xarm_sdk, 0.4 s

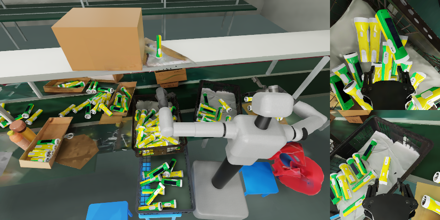R 536 -133 219, 52 53 -67, 56 -80 -21, 50. L 353 559 137, 20 -9 -98, -63 -77 -6, 61. Camera -573 515 1195, 67 3 -74, 5 -100 1
right.set_servo_cartesian([535.6, -133.0, 218.6, -162.7, -45.8, 22.2])
right.set_gripper_position(584)
left.set_servo_cartesian([353.4, 558.8, 137.3, -176.7, -12.2, -40.0])
left.set_gripper_position(713)

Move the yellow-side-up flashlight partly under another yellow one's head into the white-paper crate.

right.set_servo_cartesian([535.6, -132.9, 218.6, -162.7, -45.7, 22.2])
right.set_gripper_position(594)
left.set_servo_cartesian([349.7, 565.6, 132.6, -177.0, -10.7, -40.4])
left.set_gripper_position(726)
